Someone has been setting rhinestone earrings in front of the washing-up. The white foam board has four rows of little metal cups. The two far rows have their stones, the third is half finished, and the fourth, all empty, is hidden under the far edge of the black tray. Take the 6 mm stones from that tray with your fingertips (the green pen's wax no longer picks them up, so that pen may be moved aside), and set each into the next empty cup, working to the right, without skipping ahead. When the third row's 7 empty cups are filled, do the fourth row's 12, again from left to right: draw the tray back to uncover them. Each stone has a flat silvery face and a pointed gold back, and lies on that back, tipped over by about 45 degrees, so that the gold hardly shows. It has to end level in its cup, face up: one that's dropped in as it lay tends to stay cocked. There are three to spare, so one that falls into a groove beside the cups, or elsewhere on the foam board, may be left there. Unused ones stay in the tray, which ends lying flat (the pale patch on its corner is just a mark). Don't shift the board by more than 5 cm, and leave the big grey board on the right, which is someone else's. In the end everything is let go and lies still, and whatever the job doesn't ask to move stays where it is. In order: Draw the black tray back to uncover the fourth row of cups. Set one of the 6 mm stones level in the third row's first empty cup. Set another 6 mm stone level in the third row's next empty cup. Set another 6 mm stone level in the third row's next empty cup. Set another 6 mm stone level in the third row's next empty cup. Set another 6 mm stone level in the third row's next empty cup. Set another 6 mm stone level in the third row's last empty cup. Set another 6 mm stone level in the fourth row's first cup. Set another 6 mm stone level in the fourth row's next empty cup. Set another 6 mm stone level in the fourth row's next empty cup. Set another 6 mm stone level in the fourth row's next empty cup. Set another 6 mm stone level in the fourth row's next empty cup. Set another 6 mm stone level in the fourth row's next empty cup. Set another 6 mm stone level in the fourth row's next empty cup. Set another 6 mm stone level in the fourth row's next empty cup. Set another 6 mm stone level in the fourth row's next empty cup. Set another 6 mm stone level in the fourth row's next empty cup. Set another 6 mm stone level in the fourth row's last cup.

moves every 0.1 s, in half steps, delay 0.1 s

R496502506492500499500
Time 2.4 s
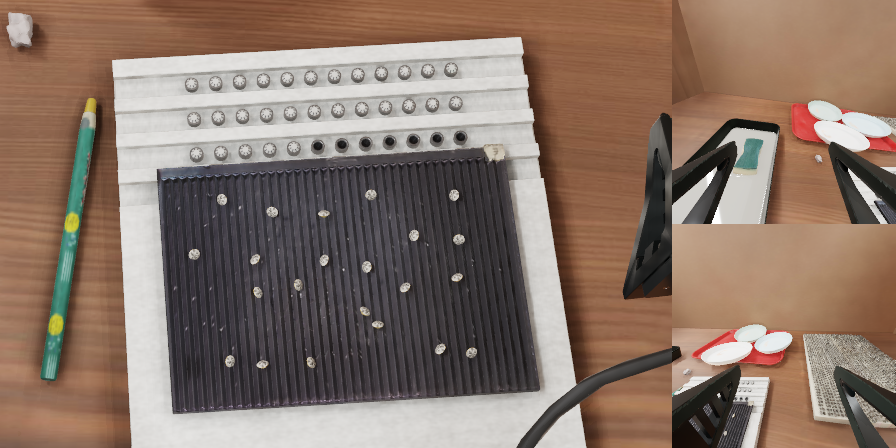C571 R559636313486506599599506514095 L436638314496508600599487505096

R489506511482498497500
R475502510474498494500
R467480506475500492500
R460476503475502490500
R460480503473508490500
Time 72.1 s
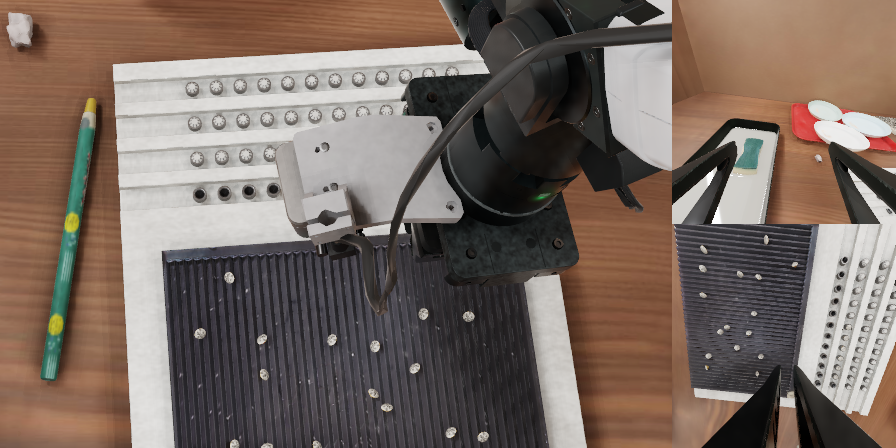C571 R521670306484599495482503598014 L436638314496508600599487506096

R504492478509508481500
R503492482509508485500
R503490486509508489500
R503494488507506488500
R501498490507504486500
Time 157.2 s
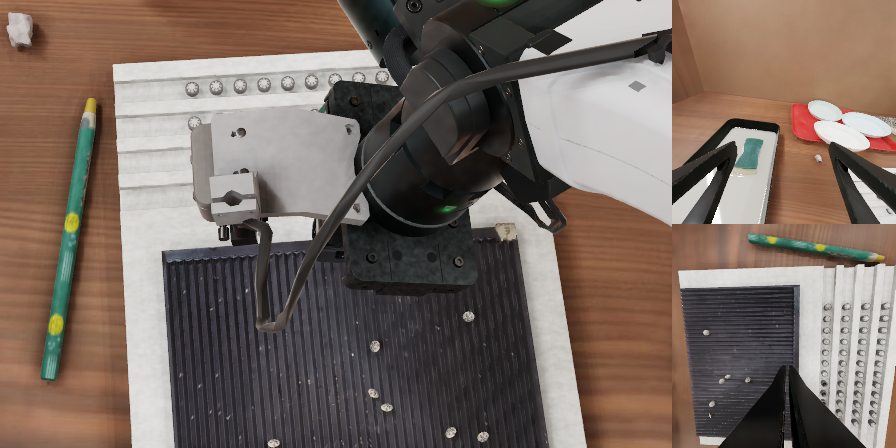C571 R509672307473596493492505600004 L436638314496508600599487505096

R520502558511484487500
R518500552511488489500
R515498545509490491500
R511494537507492492500
R508498529506492494500
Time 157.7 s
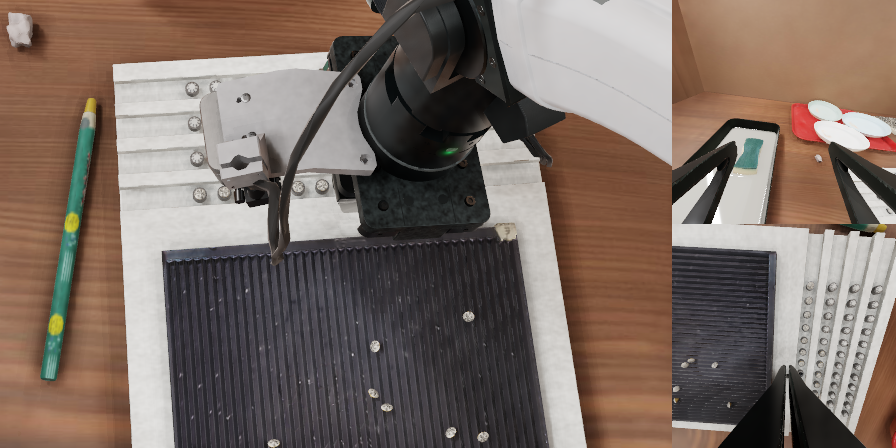C571 R513674315483598495486503599004 L436638314496508600599487505096

R504500524506492494500
R504504522507492492500
R502506522505492492500
R498504522507492492500
R497498520506492496500
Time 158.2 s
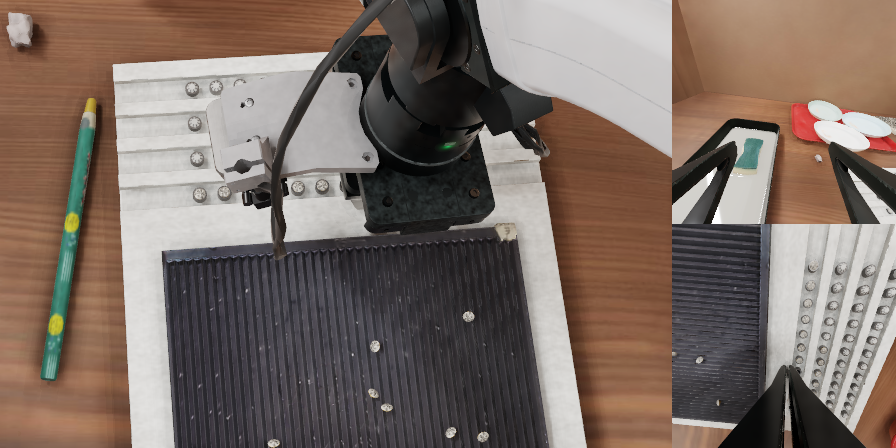C571 R515677316489599495484503599004 L436638314496508600599487505096

R497494518506494498500
R495494516504494498507
R495494516504494498500
R495494516504494498500
R495494514504494500500
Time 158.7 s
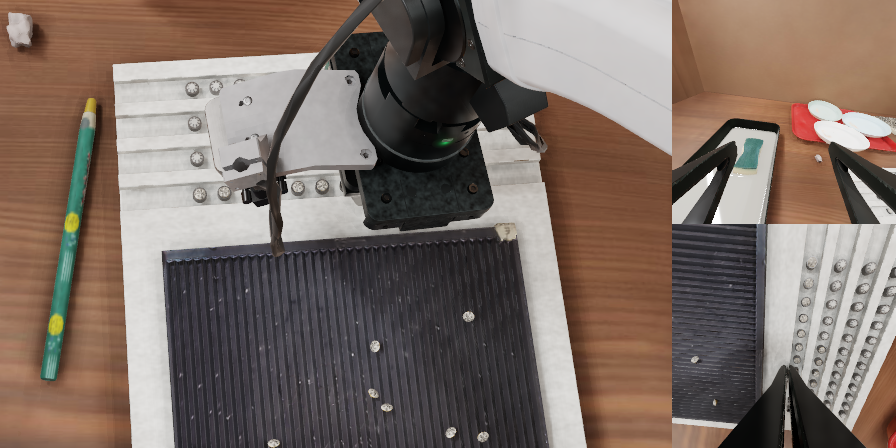C571 R515677317490599495483503599004 L436638314496508600599487505096

R495494510
R496496506
R496496504
R498498502
hold
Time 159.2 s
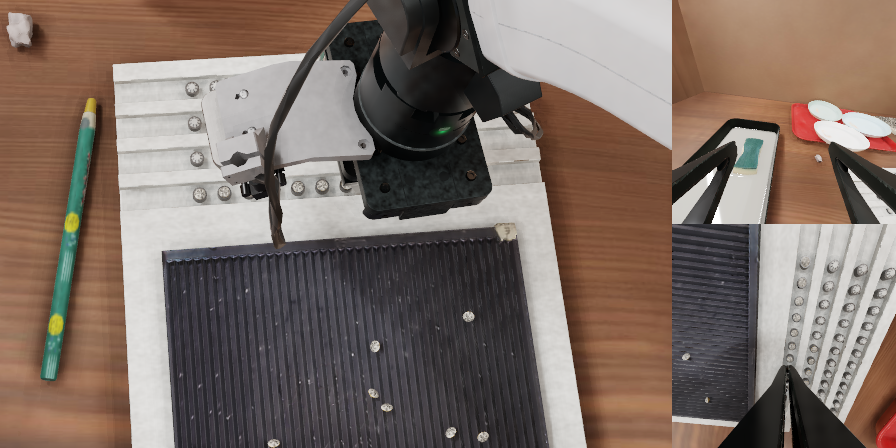C571 R515677318491600497481501598004 L436638314496508600599487505096

hold
hold
R498498500
R496500500
R496500500
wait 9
R500500498500502500514
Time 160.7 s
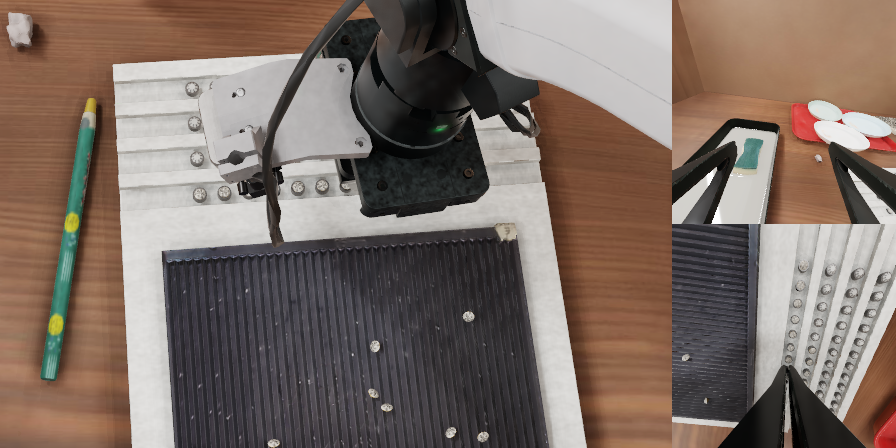C571 R514677319490600497480501598004 L436638314496508600599487505096

R500500500500502500510
hold
hold
hold
hold
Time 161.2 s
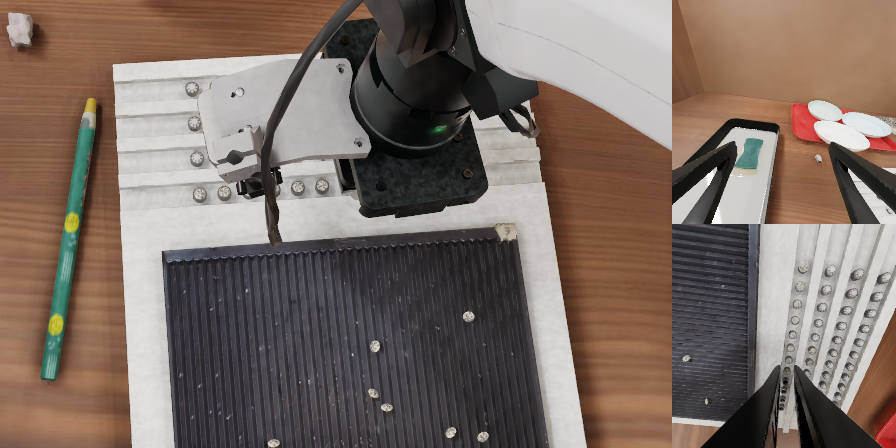C571 R514677318490599497481501598014 L436638314496508600599487505096

hold
R500488498500500498500
R500476496500500496500
R499464482503500492500
R500456472507500490500
R504456450511500491500
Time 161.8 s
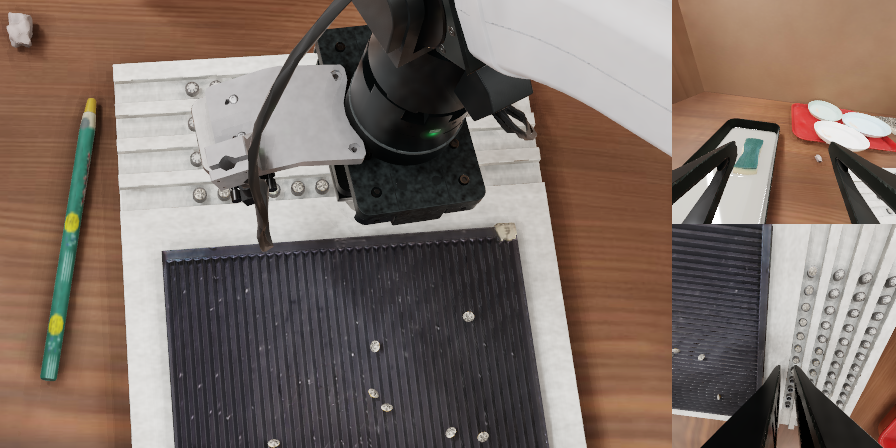C571 R514675315493600494480505598014 L436638314496508600599487505096

R508458440513502491500
R517476439509504491500
R520492441505504488500
R524500448505506488500
R522500451505504490500
